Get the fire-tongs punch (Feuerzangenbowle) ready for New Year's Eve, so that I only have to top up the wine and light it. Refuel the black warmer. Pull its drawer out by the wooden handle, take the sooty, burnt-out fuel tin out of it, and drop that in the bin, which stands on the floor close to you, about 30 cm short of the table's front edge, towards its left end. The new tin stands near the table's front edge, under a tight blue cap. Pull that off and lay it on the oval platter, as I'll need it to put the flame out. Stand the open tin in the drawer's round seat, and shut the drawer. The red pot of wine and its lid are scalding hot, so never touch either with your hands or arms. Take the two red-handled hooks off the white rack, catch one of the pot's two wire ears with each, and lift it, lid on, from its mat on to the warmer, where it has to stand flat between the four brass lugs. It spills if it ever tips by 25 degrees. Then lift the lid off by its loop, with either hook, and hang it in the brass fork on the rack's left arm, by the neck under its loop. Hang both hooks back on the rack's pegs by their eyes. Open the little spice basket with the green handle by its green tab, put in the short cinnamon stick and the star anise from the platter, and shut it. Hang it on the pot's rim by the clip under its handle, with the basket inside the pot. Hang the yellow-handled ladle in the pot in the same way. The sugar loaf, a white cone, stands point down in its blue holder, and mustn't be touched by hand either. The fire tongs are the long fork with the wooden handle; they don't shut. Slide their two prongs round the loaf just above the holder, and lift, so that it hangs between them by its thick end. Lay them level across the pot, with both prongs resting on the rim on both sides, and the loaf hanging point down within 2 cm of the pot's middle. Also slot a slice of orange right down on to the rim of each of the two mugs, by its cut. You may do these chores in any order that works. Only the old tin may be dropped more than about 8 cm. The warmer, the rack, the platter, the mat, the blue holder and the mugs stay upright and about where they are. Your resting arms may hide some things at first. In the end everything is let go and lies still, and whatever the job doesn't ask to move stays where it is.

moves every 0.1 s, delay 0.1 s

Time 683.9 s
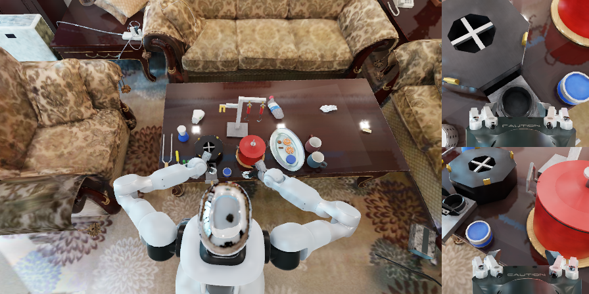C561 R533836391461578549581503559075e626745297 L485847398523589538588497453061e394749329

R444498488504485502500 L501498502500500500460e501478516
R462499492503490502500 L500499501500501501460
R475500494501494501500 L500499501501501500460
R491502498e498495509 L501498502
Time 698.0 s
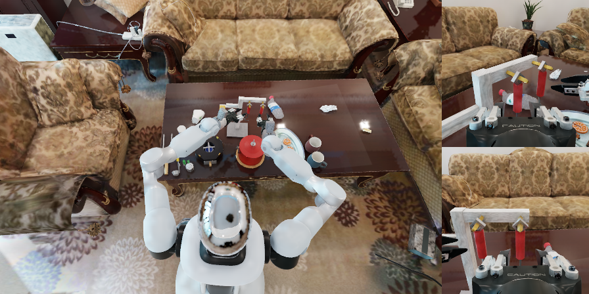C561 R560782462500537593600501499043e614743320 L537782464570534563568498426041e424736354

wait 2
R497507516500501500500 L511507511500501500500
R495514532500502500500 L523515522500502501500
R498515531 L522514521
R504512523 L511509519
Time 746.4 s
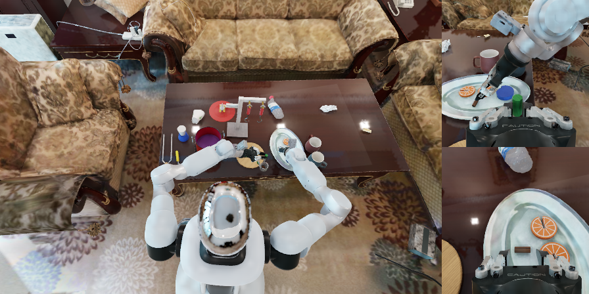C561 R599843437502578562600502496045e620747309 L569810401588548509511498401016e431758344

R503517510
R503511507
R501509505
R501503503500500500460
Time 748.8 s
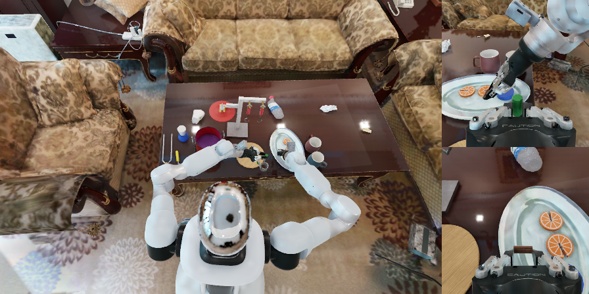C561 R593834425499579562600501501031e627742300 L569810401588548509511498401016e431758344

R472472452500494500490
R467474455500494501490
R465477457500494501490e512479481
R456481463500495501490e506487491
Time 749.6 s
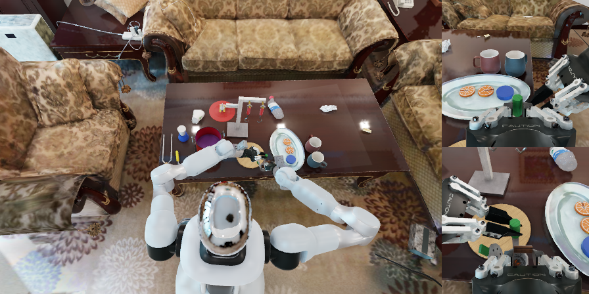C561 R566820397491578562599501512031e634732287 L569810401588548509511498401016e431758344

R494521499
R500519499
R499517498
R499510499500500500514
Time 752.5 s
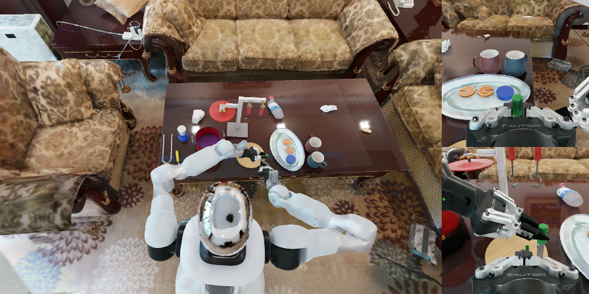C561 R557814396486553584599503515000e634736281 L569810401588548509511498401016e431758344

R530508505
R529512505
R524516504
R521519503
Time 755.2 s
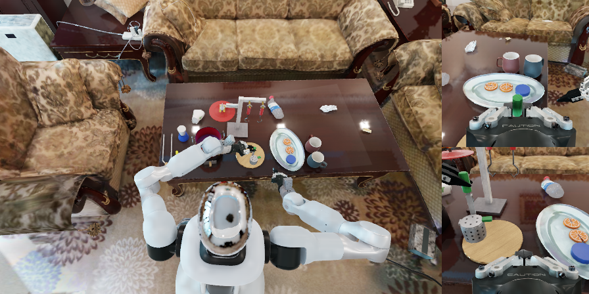C561 R575820389487553584599502514000e638726272 L548797408585547522526497403016e413755339

R498496502 L444464513501489500490
R490492505501496500516 L443466514500489501490
R481489508501492500516 L444465515500489501490e463476483
R467480516503486501540 L443468517501488500490e465474483
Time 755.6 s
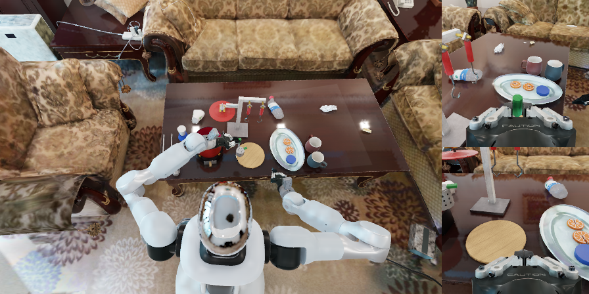C561 R572819389484553583598502518007e638726273 L526782415581547535541497409016e397750331

R456475521503481501540 L441472518501488501490
R454473523503480501540 L441484521500487501490
R455472524504481501529 L441488527501485500490
R454472524504481501517 L438500530500484501490
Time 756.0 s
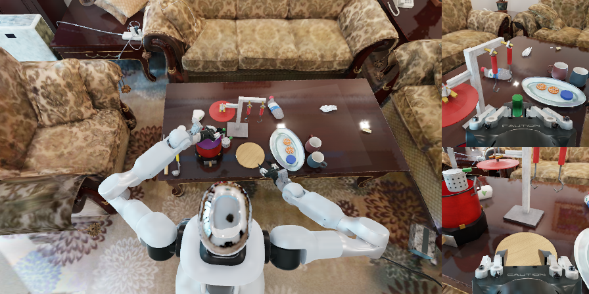C561 R555811394462551577590503543057e637728277 L503772424573546550557498418016e385742324

R453472524503480501508 L438504533500484501490e484486486
R456473524503481501500e490521523 L438506535500483500490e487487489
R459473523504482501500e487522525 L437510533500483501490
R470480517503488502500 L457523522499489501490
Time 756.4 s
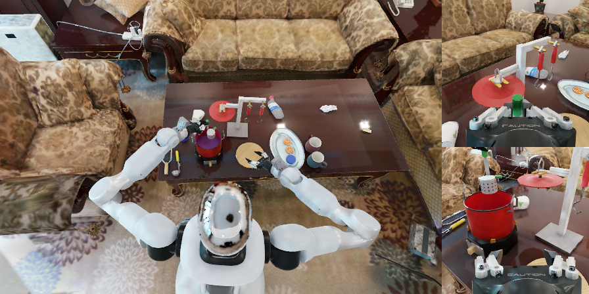C561 R537802401441549564574502567070e634734285 L480772438560546566574499433016e380738319

R481487513502493501500 L474532513499494501490
R492493507501496500500 L487542506
R497495504 L492546503
R500498503 L494537501
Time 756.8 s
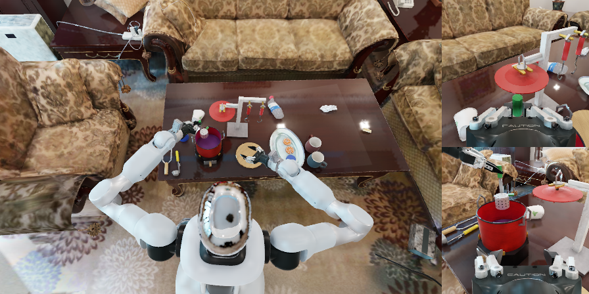C561 R530798405434547559567501574070e632737291 L471783443555546570579499439016e380740317

R499498502 L495527501
R499498501 L497513501
L498508500
L498504500
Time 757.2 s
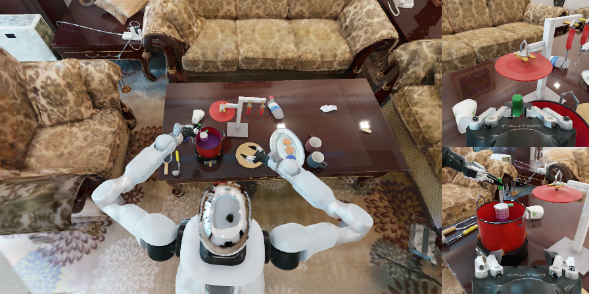C561 R530797405434547559567501574070e632737291 L470791444554546570579499439016e381743317

L498504499
L498503499
L498504499
L498503500
L498502500
hold
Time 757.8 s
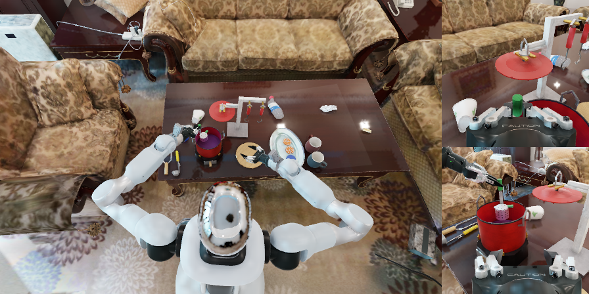C561 R530797405434547559567501574070e632737291 L470792444554547570579499439016e381743317

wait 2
L497504501
L495507503
L493509504501500499490
L494509505
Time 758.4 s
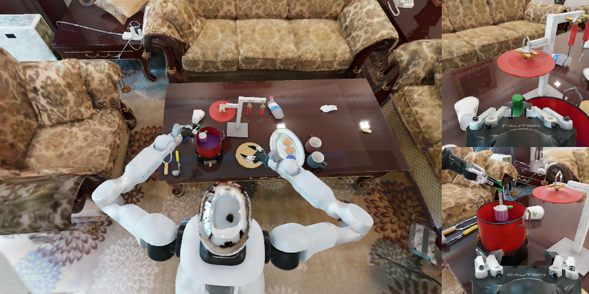C561 R530797405434547559567501574070e632737291 L468794444554546570579499439016e381743317

L496511503
L499509503
L501508501
L501508500
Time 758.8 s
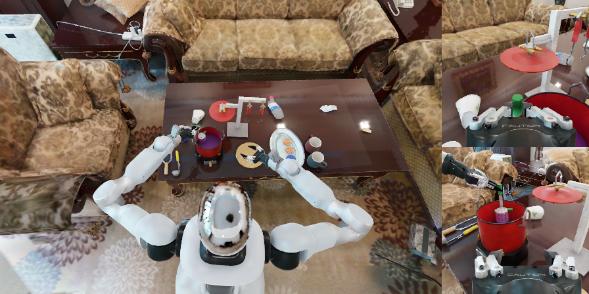C561 R530797405434547559567501574070e632737291 L467798446554546570579499439016e381744317

L501507500
L502507500
L502503500
hold
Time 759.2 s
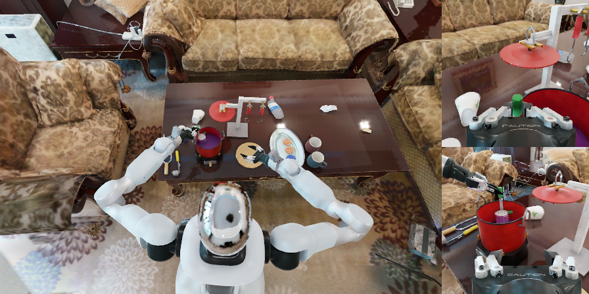C561 R530797405434547559567501574070e632737291 L467800445554546570579499439016e382745317

hold
hold
L501499501500500500519
L501500501500500500519
L501500501500500500516
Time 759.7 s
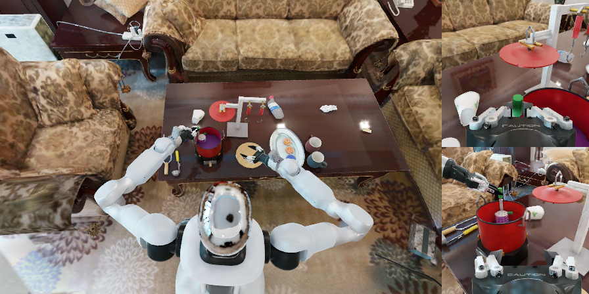C561 R530797405434547559567501574070e632737291 L467800445555546570579499439023e382745317

L500500500500500500505
hold
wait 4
L494494493
L489488485
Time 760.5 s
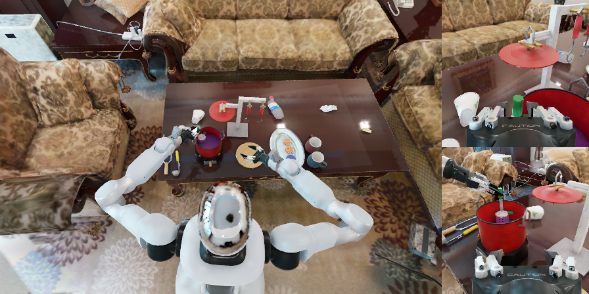C561 R530797405434547559567501574070e632737291 L467800445555546570579499439033e382745317

L475488484494496500500
L466491485488493500500
L452501495479486500494
L444514503471480500494
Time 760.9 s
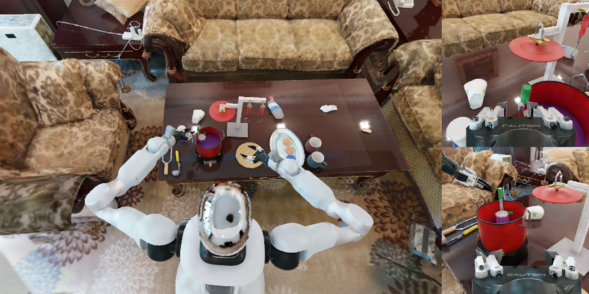C561 R530797405434547559567501574070e632737291 L455798439549556567584491447033e377739313

L454529492471477502500
L465541476474475504500
L471560467475477507500
L473566472477477507500
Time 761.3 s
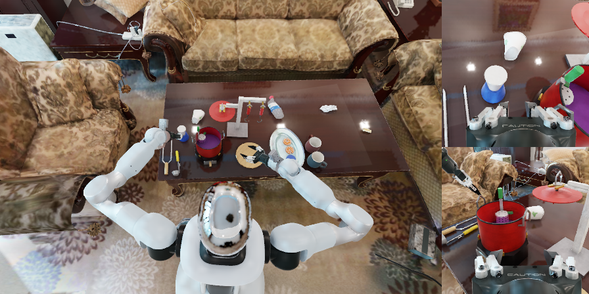C561 R530797405434547559567501574070e632737291 L438810435525581553597480485028e378733319

L478560479480478505500
L478553482482480505500e521508524
L483536489488486503500e515500520
L488522494492491503500
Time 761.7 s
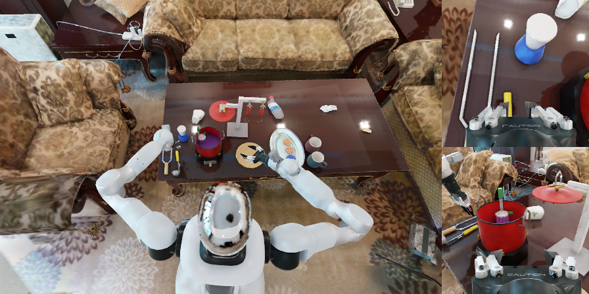C561 R530797405434547559567501574070e632737291 L430833426506594532598488519028e385736327

L492511497496496502500
L499503500
hold
hold
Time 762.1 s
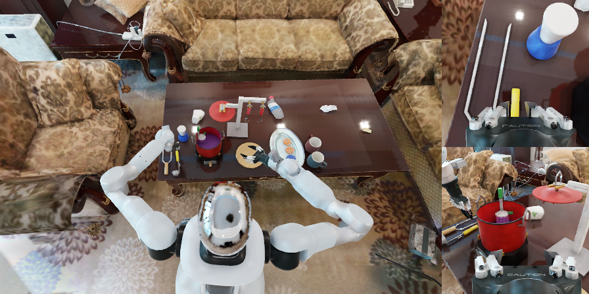C561 R530797405434547559567501574070e632737291 L427837425502596528597491524028e388737330

hold
L500518504
L500535508500499500500
L500535504
L498523503
L498515504e506496508
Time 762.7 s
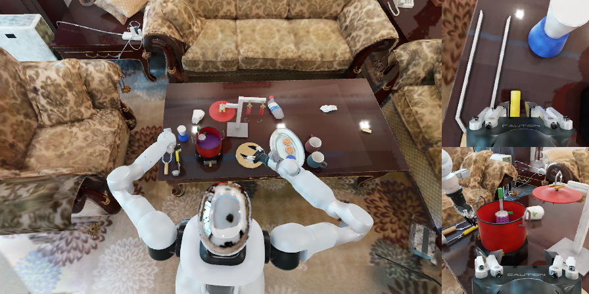C561 R530797405434547559567501574070e632737291 L428847428502596528596491525028e392740332

L500515501e506494509
L498508501500500500472
L499503500500500500472
L500500500500500500482
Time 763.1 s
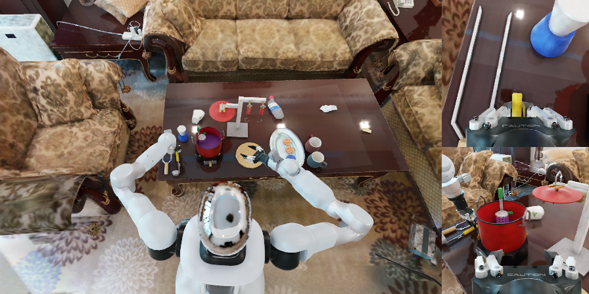C561 R530797405434547559567501574070e632737291 L427851428502596528596491525017e393739334

L500500500500500500484
L500500500500500500484
L500500500500500500484
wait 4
L500491499
L500482499
L502466500501501499490
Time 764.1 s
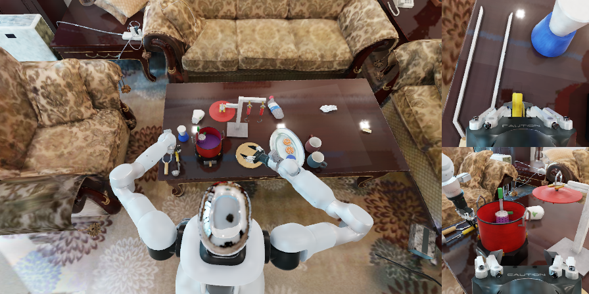C561 R530797405434547559567501574070e632737291 L427849428501596528596491525017e392738334

L505455499502502498490
L512445501507507495490e474471483
L519442501511512491490e471470476
L522441500513515489490
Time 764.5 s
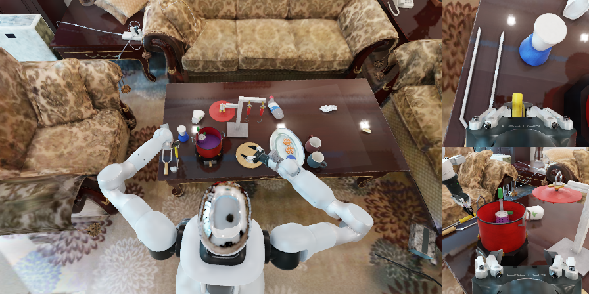C561 R530797405434547559567501574070e632737291 L430830428509594534597484518017e384730329

L524441499514516489490
L526437502516516488490
L526436502516516488490
L524437501517515489490
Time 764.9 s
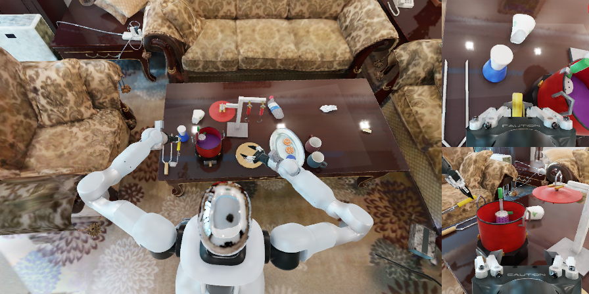C561 R530797405434547559567501574070e632737291 L439806428533581548594467491017e374722317

L524437502519514490490
L523438502519513490490
L524436502520513490490
L528442503522512490490
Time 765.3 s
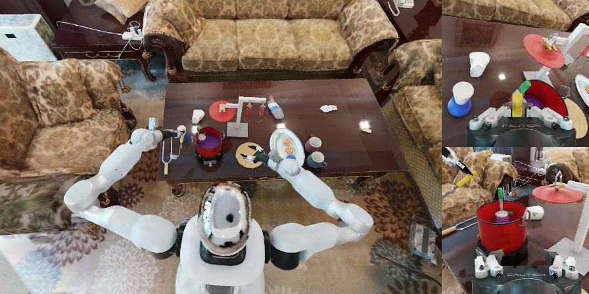C561 R530797405434547559567501574070e632737291 L448780429555560558583459462017e369718307

L532450502523512490490
L544467500527511489490
L552478501530510489490
L564493497531510488490
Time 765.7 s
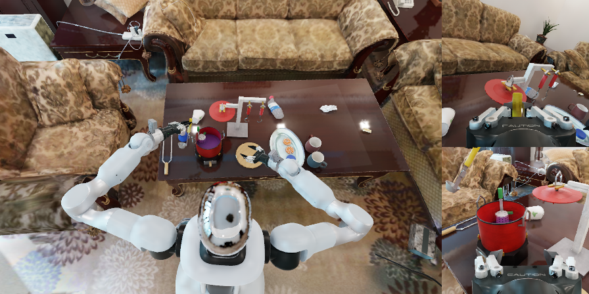C561 R530797405434547559567501574070e632737291 L463761430572526565569468436017e369720306

L566496499533510487490
L563504499531509488490
L557504503530507489490e544560537
L536518503518504493490e538554522
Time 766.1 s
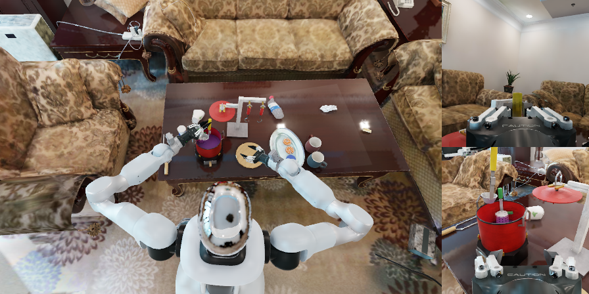C561 R530797405434547559567501574070e632737291 L490759429582482555554492416017e378735318

L515530506507501496490
L502535506
L504538503
L501531501e514527492
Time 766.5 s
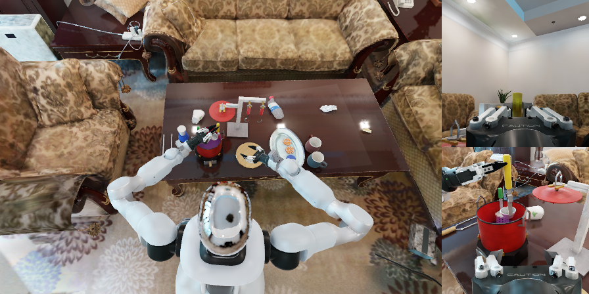C561 R530797405434547559567501574070e632737291 L497770429582471550552499414017e390750323

L501521501e512526489
L498506504
L498499503
hold
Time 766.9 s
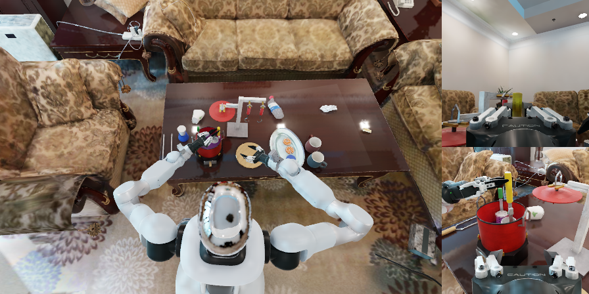C561 R530797405434547559567501574070e632737291 L498778429582471550552499415017e394758321

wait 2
L504504500499498500490
L507508500498497500490
L511510497
L511511497498499499490e509518491
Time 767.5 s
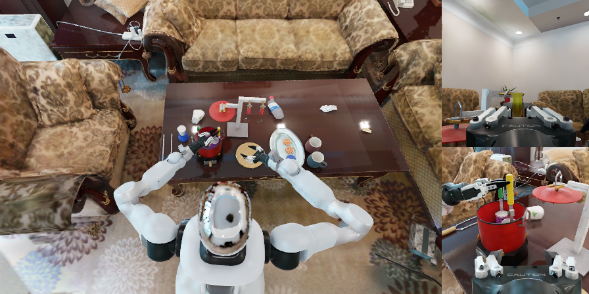C561 R530797405434547559567501574070e632737291 L499780430580472552554498416017e395759321

L505511499e510520489
L500509500
L499506502
L499508501
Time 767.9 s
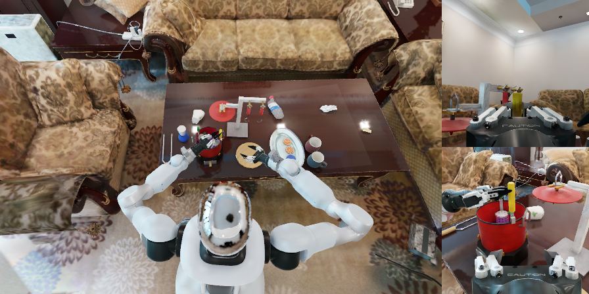C561 R530797405434547559567501574070e632737291 L501784429580472554555496417016e398764318

L499505501e506510494
Le505509494
hold
L500498501
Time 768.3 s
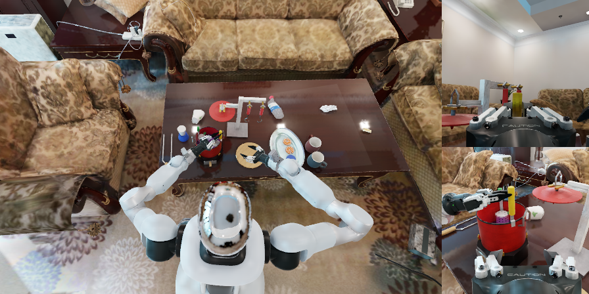C561 R530797405434547559567501574070e632737291 L501786429580472554555496416016e399767317

hold
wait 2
L500500500500500500518
L500500500500500500518
L500500500500500500516
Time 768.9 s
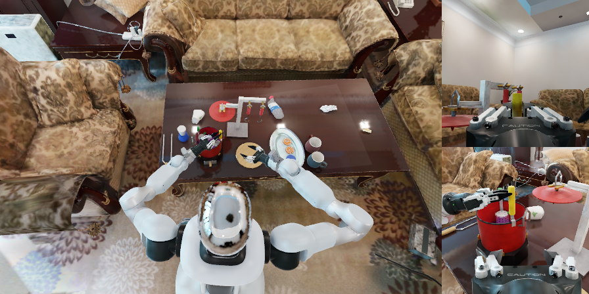C561 R530797405434547559567501574070e632737291 L501786429580472554555497417023e399767317

L501500499500500500505
hold
hold
hold
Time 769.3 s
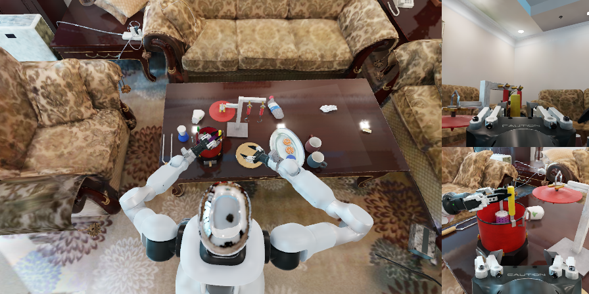C561 R530797405434547559567501574070e632737291 L501785429580472554555497417033e398767316

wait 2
L492497495
L485494489
L470496482497495502500
L461498477495490503500e466492455
L454513472489480505500e463489441
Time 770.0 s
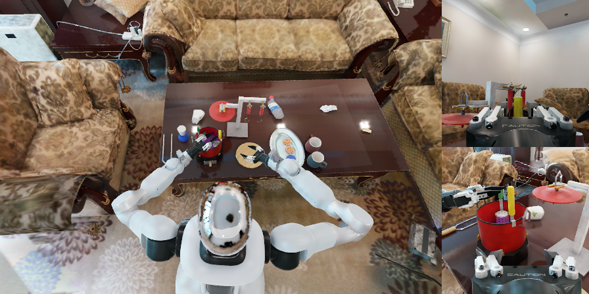C561 R530797405434547559567501574070e632737291 L492785425577476559560495420033e391763309

L451521474485470507500
L454525470483469508500
L456524470483469507500
L455527472484470507500e494498472
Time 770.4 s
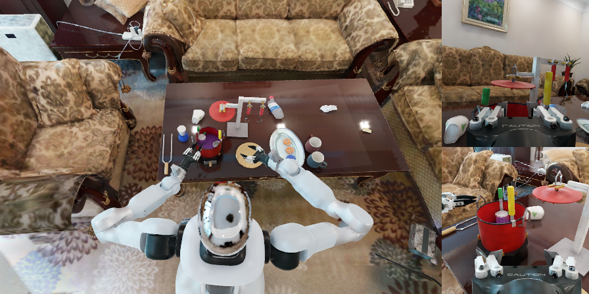C561 R530797405434547559567501574070e632737291 L469797416545501590589490456033e378758289

L454528473485472507500e502508477
L453531478490479505500
L454534482493486503500
L449543485495491503500
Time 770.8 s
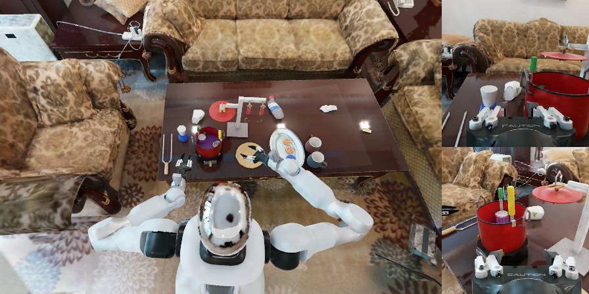C561 R530797405434547559567501574070e632737291 L449811407510521597599494491033e377758280

L447544488497494502500
L444547488497495502500
L444545487497495502500e500500486
L449541488497495503500e503504486
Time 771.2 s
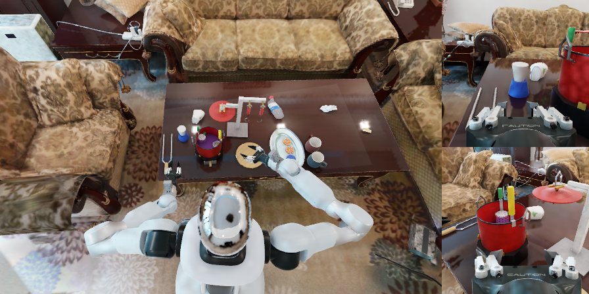C561 R530797405434547559567501574070e632737291 L432826403502525597600495499033e375756277

L455536490498495502500
L470524494499497501500
L479517495
L491507499
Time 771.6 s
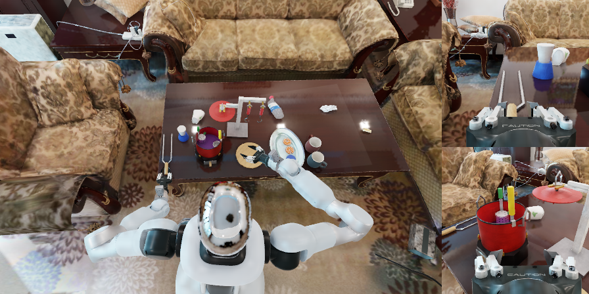C561 R530797405434547559567501574070e632737291 L414840399496528596600498505033e376757272

L496503499e503504497
Le502504497
hold
hold
